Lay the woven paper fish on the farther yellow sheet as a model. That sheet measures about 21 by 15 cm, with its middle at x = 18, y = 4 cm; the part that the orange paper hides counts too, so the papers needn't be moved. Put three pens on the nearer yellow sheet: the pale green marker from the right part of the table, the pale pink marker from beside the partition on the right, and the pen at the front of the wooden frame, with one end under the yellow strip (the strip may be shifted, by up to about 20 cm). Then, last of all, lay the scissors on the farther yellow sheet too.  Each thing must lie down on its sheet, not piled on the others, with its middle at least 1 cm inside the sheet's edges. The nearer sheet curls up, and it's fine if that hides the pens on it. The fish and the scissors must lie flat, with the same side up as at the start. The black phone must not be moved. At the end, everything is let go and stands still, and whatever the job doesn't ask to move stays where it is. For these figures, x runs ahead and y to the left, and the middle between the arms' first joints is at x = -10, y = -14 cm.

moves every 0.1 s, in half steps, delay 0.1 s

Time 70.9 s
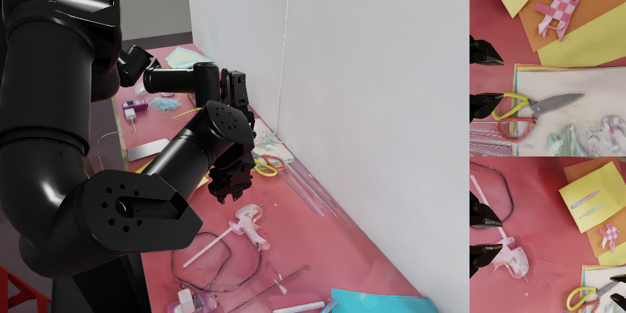C538 R492641388491594533596499528023e459560300 L509654461516596476591496541038e418593482

L584530499496460499500e576478466
L564542492498486501500e572470492
L539542500
L519536493
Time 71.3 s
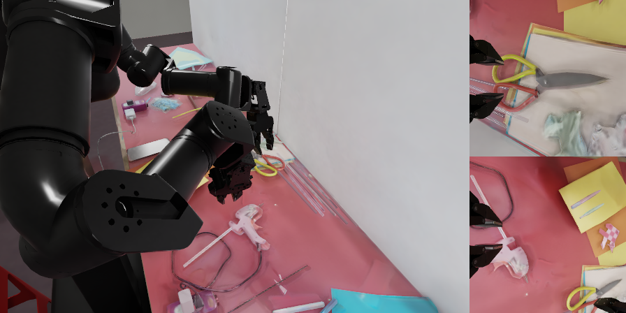C538 R492641388491594533596499528023e459560300 L522661461521595477582496557038e430590476

L507520496
L502504501
L504498499
hold
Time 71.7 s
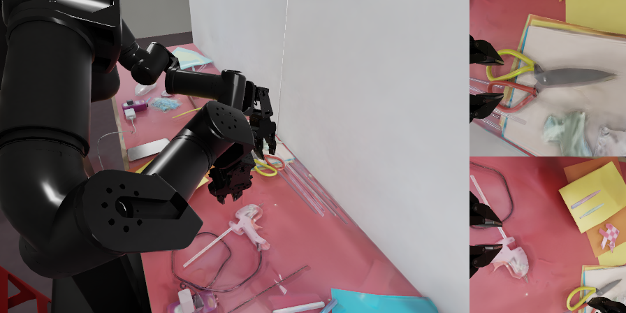C538 R492641388491594533596499528023e459560300 L524665460521595477582496557038e434589475

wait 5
L500504500
L502510499
L504510499
L504510499
